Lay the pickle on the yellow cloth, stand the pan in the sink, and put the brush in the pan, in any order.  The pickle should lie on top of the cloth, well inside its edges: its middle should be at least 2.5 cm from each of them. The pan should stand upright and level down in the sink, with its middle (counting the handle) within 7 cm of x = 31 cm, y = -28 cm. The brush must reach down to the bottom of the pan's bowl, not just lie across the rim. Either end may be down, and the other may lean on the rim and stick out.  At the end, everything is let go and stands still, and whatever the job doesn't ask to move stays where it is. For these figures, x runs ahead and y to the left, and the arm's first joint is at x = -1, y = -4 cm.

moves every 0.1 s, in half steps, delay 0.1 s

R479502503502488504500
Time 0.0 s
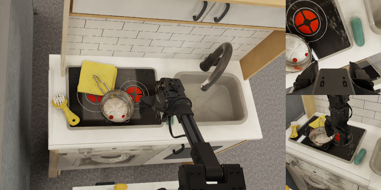C563 R555693321505600495404506527056

R457502507506476506500
R422504508508458510500
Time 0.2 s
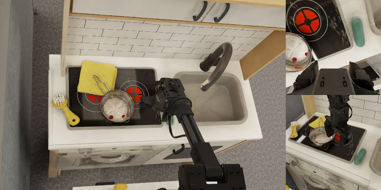C563 R555693321505600495403506524056

R393504513512442515500
R379506513512436515500
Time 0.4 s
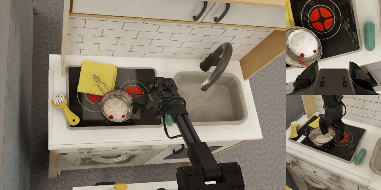C563 R548694322501600498400502508056

R379508513511436517500
R378510510509436516500
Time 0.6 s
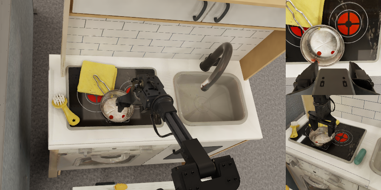C563 R537694324496600502401497486056

R381510509510438514500
R379512508512436515500
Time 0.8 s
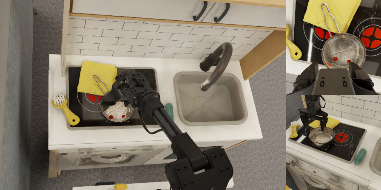C563 R526695326491600504407493464056

R377512507511438517500
R389514505507444514500
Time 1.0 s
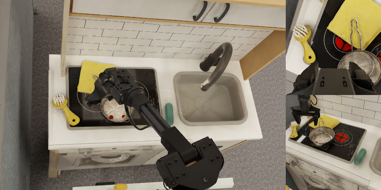C563 R516695327485599505418490444056

R400516503508446513500
R426522499507458512500
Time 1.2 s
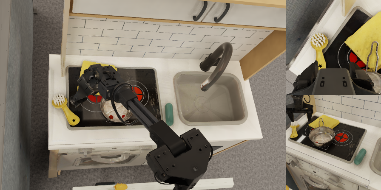C563 R506697329479598504431488429056

R447524496503468509500
R470516494502484504500
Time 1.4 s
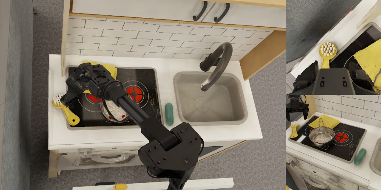C563 R500699329476597503442488420056

R483506493
R487500494
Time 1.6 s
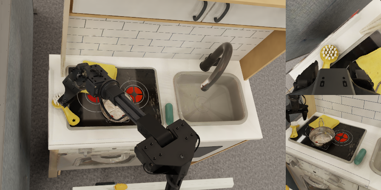C563 R499700329475597502445487418056

R487500494
R488500492
R488500492
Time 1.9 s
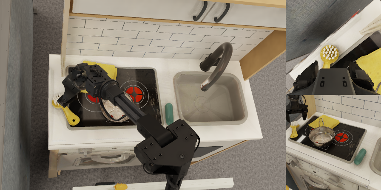C563 R499700329475597502445488417056

R490502493
R495500497
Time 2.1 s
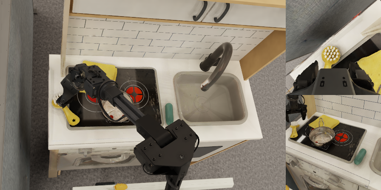C563 R498700329475597502446488417056

hold
hold
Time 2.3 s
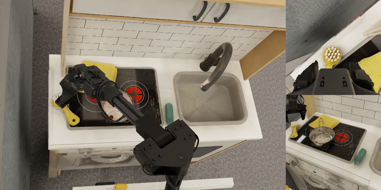C563 R498700329474597503446488417056

hold
R495522497
R491542496
R488552492
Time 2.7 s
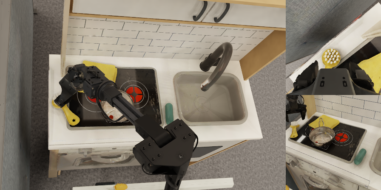C563 R496701330473596505445489417056

R492554490
R498534492498498499460
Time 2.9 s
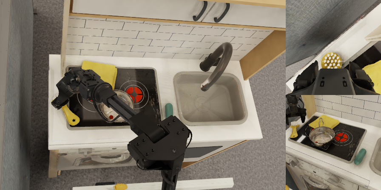C563 R495706329473596505445488417056

R502516494498496499460
R502504497498498499460
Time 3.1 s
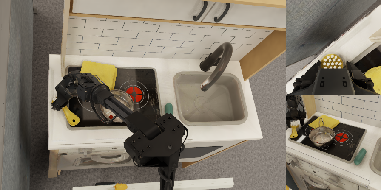C563 R495709329473596504445488417046

R503504495498498499460
R502504497498498499460
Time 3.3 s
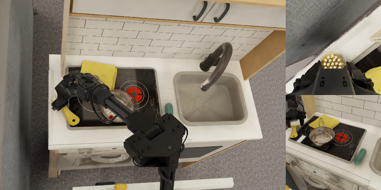C563 R495709329473596504445488417046

R502504497
R502504497
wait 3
R507478497
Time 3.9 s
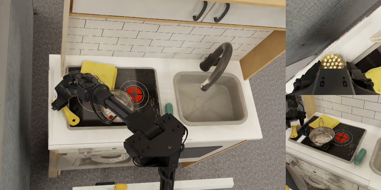C563 R494709329473596504446488417046

R513456499
R533430501492504494490
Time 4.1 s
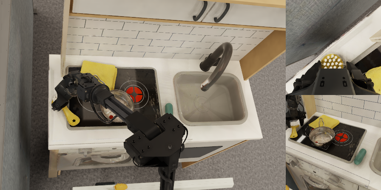C563 R495708328473596502446487417046

R552410506488508489490
R583424517486514486490
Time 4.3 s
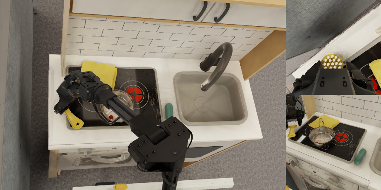C563 R497703324478597494448483416046

R610442530487518484490
R629472533485520483490
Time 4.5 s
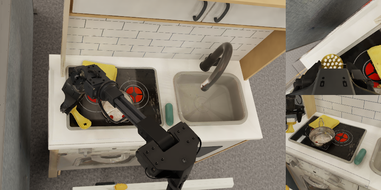C563 R504697323484598488447481418046

R630484532486520486490
R614498523487516487490
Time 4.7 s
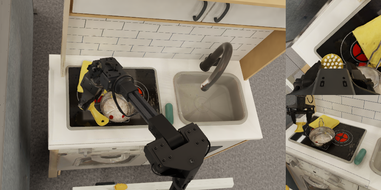C563 R515695325489598482442479421046

R600506519490516486490
R574512511491514489490
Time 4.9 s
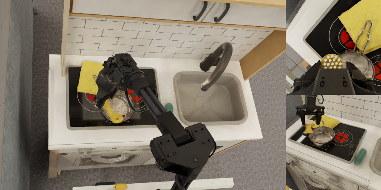C563 R523695327492597479439479424037

R554518505491512489472
R536512504494508494492
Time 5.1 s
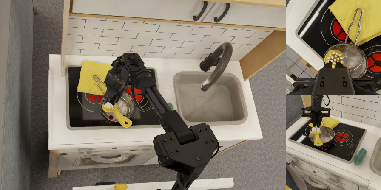C563 R528696328494597477437479426005

R526504505498508496500
R500500500500500500500
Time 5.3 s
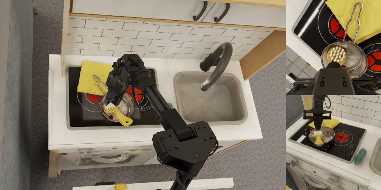C563 R529697327496597475436478426000

R500500500
R506500502
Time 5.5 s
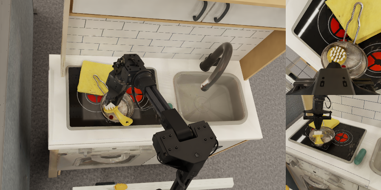C563 R529697327496597475436478426000

R511498505
R510498507
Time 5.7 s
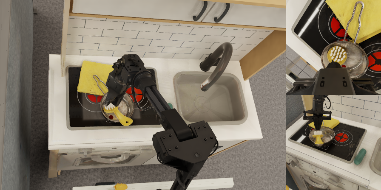C563 R529698327496597475437478426000

R510498507
R514480504508506498500
R515462503517508499500
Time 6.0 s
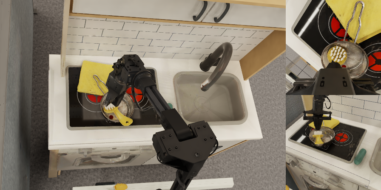C563 R529698327496597474437478426000

R533468479527512499540
R550474461536516500540
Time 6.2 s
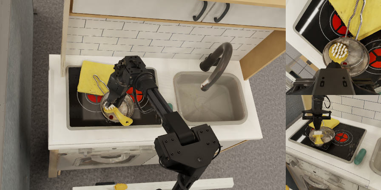C563 R530696325496598479436481425005

R553488453533518501534
R553496461531518501514
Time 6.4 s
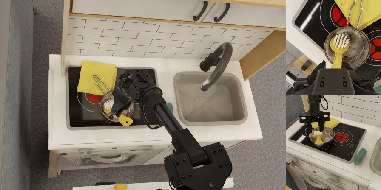C563 R534694320495599490434489425035

R541506474524516499500
R529510488522514500500
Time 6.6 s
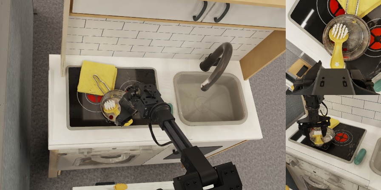C563 R538695316494600499432496427043

R520506499512510501500
R515498503506508499500
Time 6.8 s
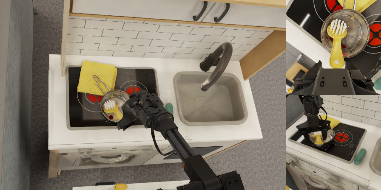C563 R539697315494600505430499428043

R512496508503508499500
R512494508503508499500
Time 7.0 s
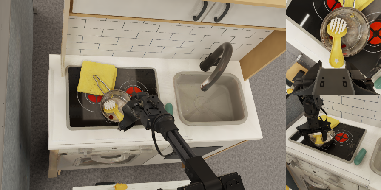C563 R539697315494600505430500429043

R510494507504508501500
R512494508504508501500
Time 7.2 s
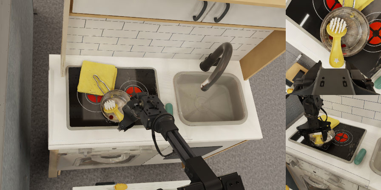C563 R539697315494600505430500429043

R508496506
R505498503
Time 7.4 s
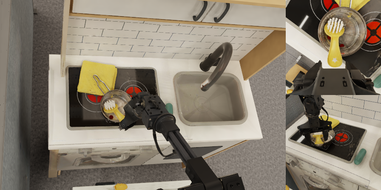C563 R540696315494600507428500430043

hold
hold
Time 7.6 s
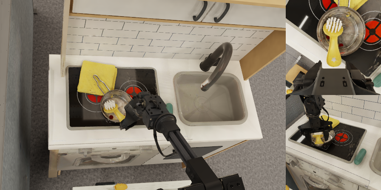C563 R540696315494600507428500431043

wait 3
R496516499
R491532499500498500500
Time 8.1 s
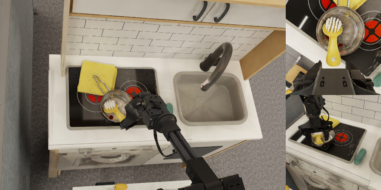C563 R541696316494599508427501431043

R489540495
R487542491496494499500
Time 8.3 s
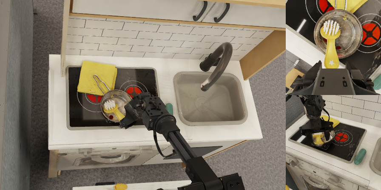C563 R540698317494599511427503432043

R488528492496494499494
R491516492494496501494
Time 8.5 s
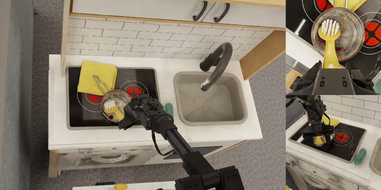C563 R541701317494599511427503432043

R490508493497496501488
R490506493497496501488
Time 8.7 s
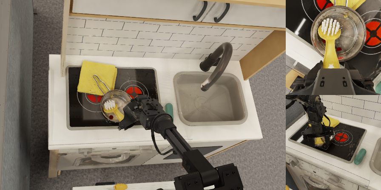C563 R541702317494599510427503432037

R490506493497496501488
R491506492496496499488
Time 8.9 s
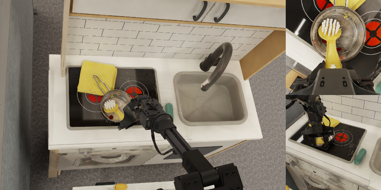C563 R541702317494599510427503432031

R492504494497496501494
R493504496497496501494
